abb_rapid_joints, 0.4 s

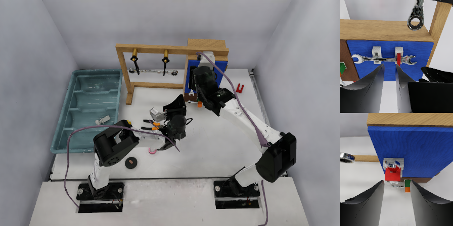R joints 33 85 78 -16 32 13, 412 -136 301, 94 -2 -34, -3 -100 0, 42. L joints -61 115 62 53 -68 -91, 370 -57 213, 99 12 0, 0 3 100, 20. Camera -167 10 942, 53 -2 -85, -2 -100 1
T_ROB_R: MoveAbsJ [33.1,85.2,77.8,-16.2,32.1,13.1], vmax, fine, tool0;
T_ROB_R: g_MoveTo 42.3;
T_ROB_L: MoveAbsJ [-61.2,114.9,62.1,52.8,-67.8,-91.2], vmax, fine, tool0;
T_ROB_L: g_MoveTo 19.7;

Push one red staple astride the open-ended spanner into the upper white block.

T_ROB_R: MoveAbsJ [33.4,86.4,79.4,-18.0,32.0,13.6], vmax, fine, tool0;
T_ROB_R: g_MoveTo 43.0;
T_ROB_L: MoveAbsJ [-61.4,114.8,62.3,52.6,-67.6,-91.3], vmax, fine, tool0;
T_ROB_L: g_MoveTo 19.5;
